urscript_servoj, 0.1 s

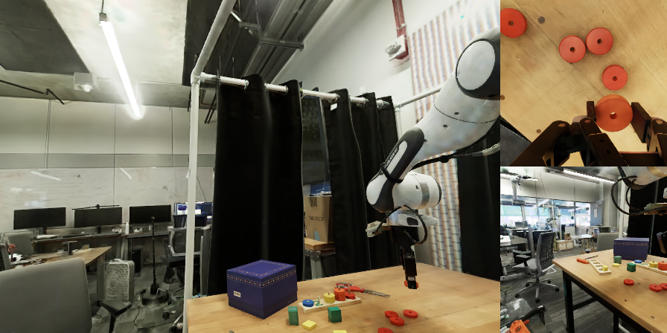R joints -20 2 -6 -127 0 130 114, 479 -235 103, 1 0 -100, 64 -77 1, 36. Camera -44 499 369, 91 -40 14, -40 -92 -5
servoj([-0.3529, 0.0378, -0.1027, -2.2196, -0.0077, 2.2635, 1.9912])
rq_move(146)

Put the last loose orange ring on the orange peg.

servoj([-0.3269, 0.1227, -0.0728, -2.0931, -0.0051, 2.2024, 1.9387])
rq_move(255)
